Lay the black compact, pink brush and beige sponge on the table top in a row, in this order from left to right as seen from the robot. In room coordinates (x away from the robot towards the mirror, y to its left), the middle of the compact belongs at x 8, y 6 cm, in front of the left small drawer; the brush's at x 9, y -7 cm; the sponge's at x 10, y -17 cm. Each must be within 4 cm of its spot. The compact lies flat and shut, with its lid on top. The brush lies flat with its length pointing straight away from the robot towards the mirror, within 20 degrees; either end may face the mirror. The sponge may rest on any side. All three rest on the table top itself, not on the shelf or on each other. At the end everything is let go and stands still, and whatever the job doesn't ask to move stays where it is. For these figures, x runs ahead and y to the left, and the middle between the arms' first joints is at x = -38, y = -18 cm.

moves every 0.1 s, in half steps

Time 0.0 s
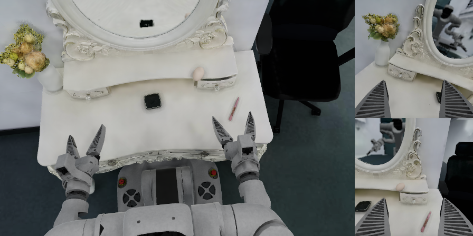C568 R544749356492534594599493511119e539713191 L416755344495538592592466519119e446713182

L502504504e498506502
L505518516500496496500e495522512
L513538533501494492500e490544525
L526556550499492490500e485564539
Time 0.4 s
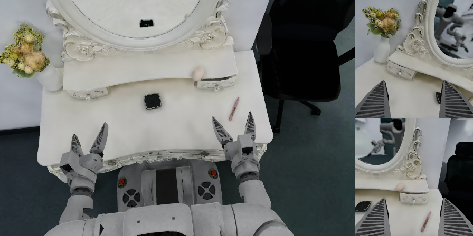C568 R544749356492534594599493511119e539713191 L419761348494539592590462522119e445719185

L544568566499492490500e479580554
L567576580497494490500e474590570
L588580590495498493500e470596586
L610578594492502497500e469596600
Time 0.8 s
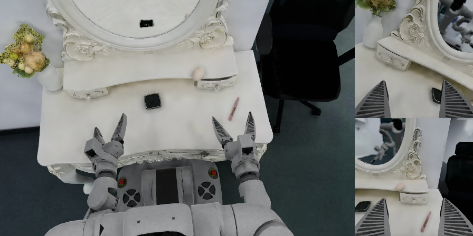C568 R544749356492534594599493511119e539713191 L434778363494544590586457527119e440735199

L622574591491506505500e468590612
L625566583491508513500e467580620
L616558575492508521500e467568626
L599548563494510528500e467556626
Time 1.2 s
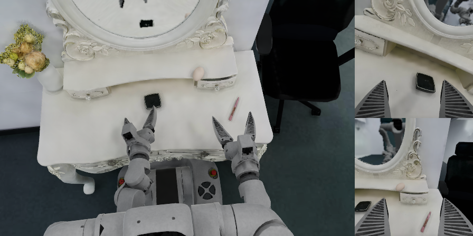C568 R544749356492534594599493511119e539713191 L460792376494550586591467526119e435750221

L576538553497508532500e469542620
L550528545499506536500e474530610
L529520537501504536500e477520598
L509510531503502532500e479512582
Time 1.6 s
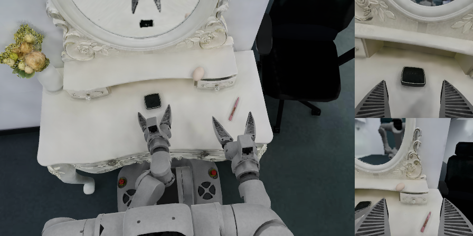C568 R544749356492534594599493511119e539713191 L471799383486550585597489522119e430755241

L498504526504500526500e483506561
L494498518505500516500e491502537
L495496512503500506500e495500516
L495496506
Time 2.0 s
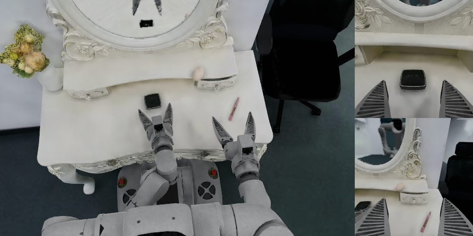C568 R544749356492534594599493511119e539713191 L471800385482547586598497522119e428756248

L496496502
L498498502
hold
L498498502
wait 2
L495506512500500500495
L492514523500502500495
L493522534500502500489
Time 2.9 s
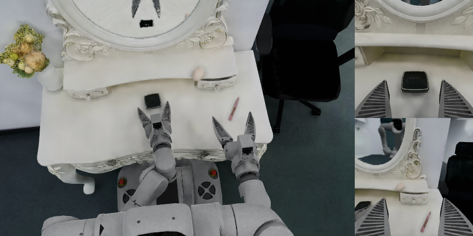C568 R544749356492534594599493511119e539713191 L469801388482547587598498522112e428756250

L497528536500502500489e523500508
L499524530500502498489e530500501
L507522517498502498489
L505518509498500498489
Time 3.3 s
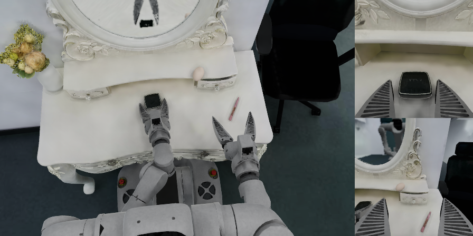C568 R544749356492534594599493511119e539713191 L468805393482547587598498521093e431756251

L501508508500500500494
L504502504500502500489
L504502502500502500495
L502502502500500500489e509500495
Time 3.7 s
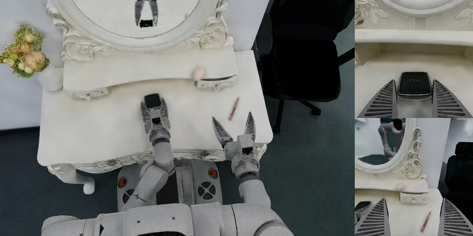C568 R544749356492534594599493511119e539713191 L468806395482546587598499521080e431756252

L502502500500500500489e509500495
L506504497498502498489
L502504496498502498489
L502504498498500500495
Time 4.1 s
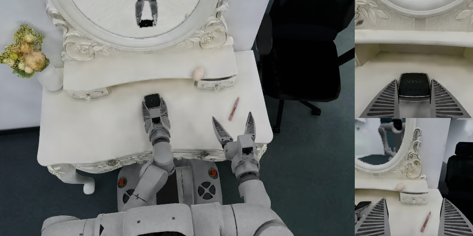C568 R544749356492534594599493511119e539713191 L468805395483546587598498521072e432756252

L500504498498500500495
L498492498500500500495
L496480496500500500505
L494466495
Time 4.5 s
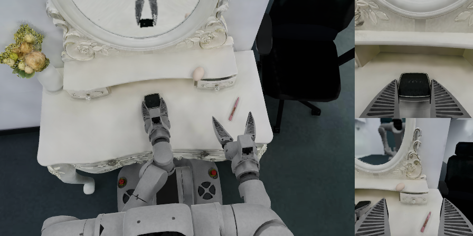C568 R544749356492534594599493511119e539713191 L468803394483547587598498521072e432756251

L492458495
L494472497e511500487
L496488500e511500489
hold
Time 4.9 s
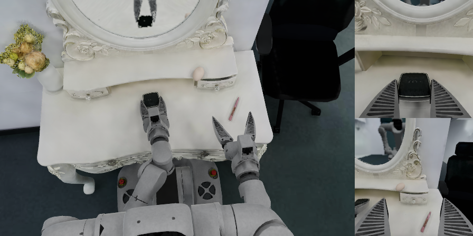C568 R544749356492534594599493511119e539713191 L467800393483547586598498521072e433756249

L500496500
L498496502
L498494502
L500496502
hold
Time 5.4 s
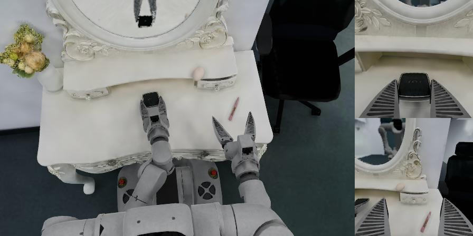C568 R544749356492534594599493511119e539713191 L467799394482547587598498521072e433756248

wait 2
L479498488
L458498476500504500500
L441500467
L437504460498504500500
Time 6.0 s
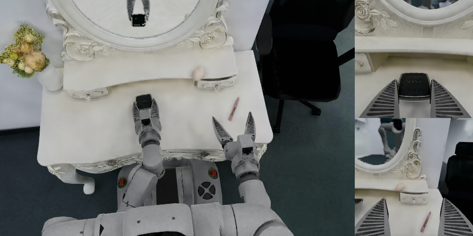C568 R544749356492534594599493511119e539713191 L458798390484546587598498519072e427755242

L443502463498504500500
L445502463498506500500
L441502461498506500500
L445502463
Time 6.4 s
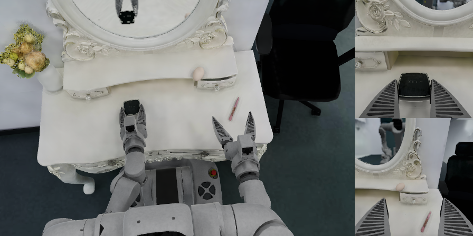C568 R544749356492534594599493511119e539713191 L446797383486547587599498517069e417752233

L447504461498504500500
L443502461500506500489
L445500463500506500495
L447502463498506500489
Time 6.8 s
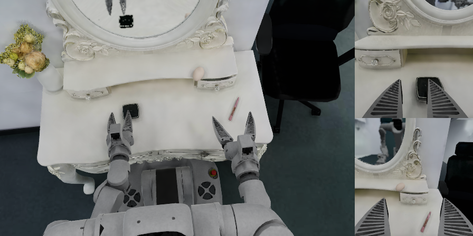C568 R544749356492534594599493511119e539713191 L434797377489547588599499513056e408747225

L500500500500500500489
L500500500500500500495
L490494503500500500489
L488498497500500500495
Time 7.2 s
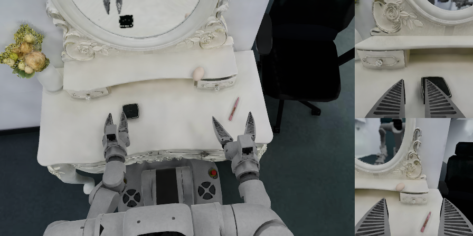C568 R544749356492534594599493511119e539713191 L432797376489547588599499513040e406746223

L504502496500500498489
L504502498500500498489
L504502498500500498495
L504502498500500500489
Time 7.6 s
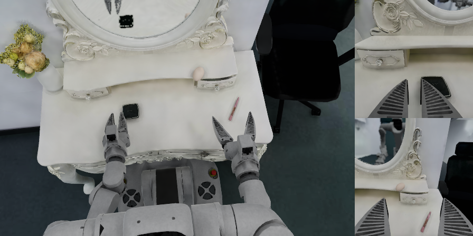C568 R544749356492534594599493511119e539713191 L432797376489546588599499513026e406746223

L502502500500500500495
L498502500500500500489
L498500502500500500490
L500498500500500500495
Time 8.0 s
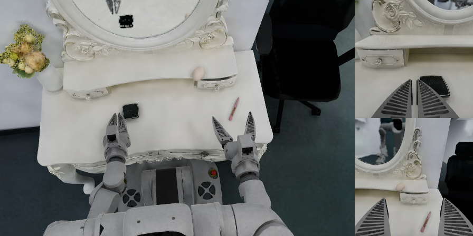C568 R544749356492534594599493511119e539713191 L433797376489547588599499513010e406746223

L500500500500500500494
L500500500500500500495
L500500500500500500495
hold
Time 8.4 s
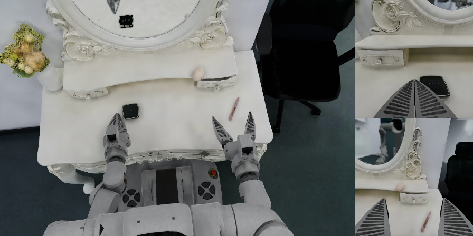C568 R544749356492534594599493511119e539713191 L433797376489547588599499513000e407746223

hold
L520502496494500497540
L539502493488500497540
L532498497490500497540
L524496500494498499540
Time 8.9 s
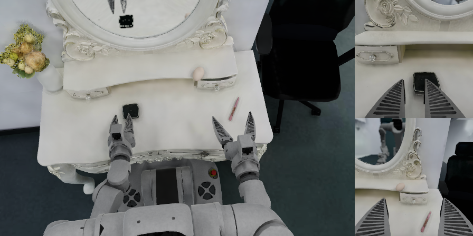C568 R544749356492534594599493511119e539713191 L438798374490552585599498513051e410748225

L526498498494498499540
L524498498494498499540
L518496500494498499532
L514496499496498500519
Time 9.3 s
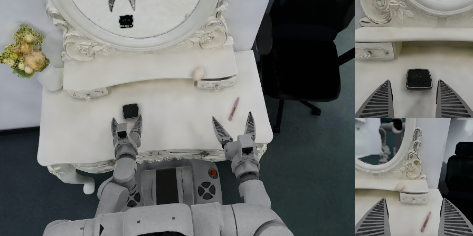C568 R544749356492534594599493511119e539713191 L443799373489556582599498514103e413750227

L512496501496500498507
L510498501
L510496501
L510498501498498500500
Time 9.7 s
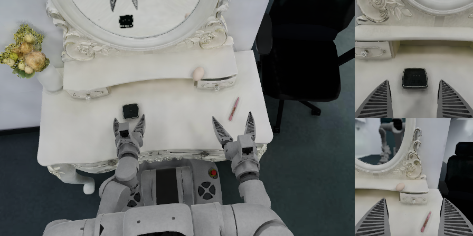C568 R544749356492534594599493511119e539713191 L446799373490558581599497514107e415750228

L508498501496498500500
L506496503
L504496502
hold
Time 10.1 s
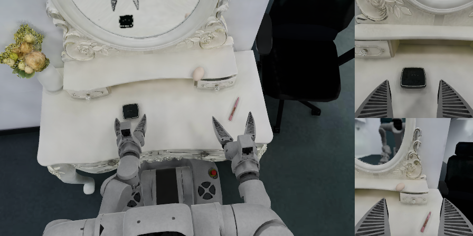C568 R544749356492534594599493511119e539713191 L447799373490559580599497515107e417751229

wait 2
L497508514500500502495
L496518528500500502495
L495526538500502502489
L494524544502502500489
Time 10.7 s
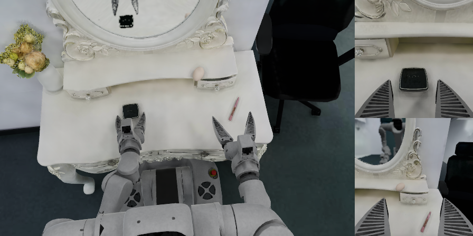C568 R544749356492534594599493511119e539713191 L446803378490559580599498514095e417752233

L495520538502500500491
L495514530
L498508520
L499504514
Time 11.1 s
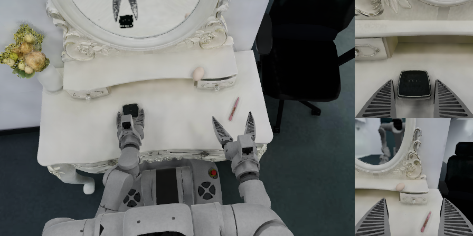C568 R544749356492534594599493511119e539713191 L445806382489559580599499514090e417753237

L499500508500500500495
L500498504500500500495
L500500502500500500489
L500500500500500500489
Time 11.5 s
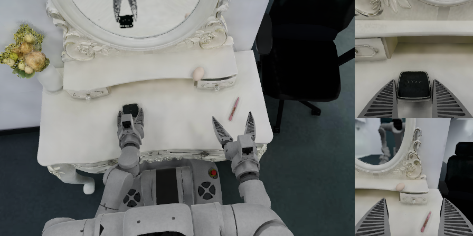C568 R544749356492534594599493511119e539713191 L445806383489559580599499514077e417753238

L500500502500500500489
L500500502500500500489
L500500500500500500489
L500502500500500500489
